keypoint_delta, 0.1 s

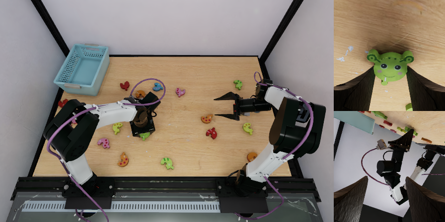R 221 702 427, -82 53 20, 2 38 -92, 62. L -102 830 363, -3 97 23, 97 -3 25, 49. Camera 849, 0 86 50, 100 0 0

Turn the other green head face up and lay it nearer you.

R500500500500498504500502496 L498503499476503498501497502
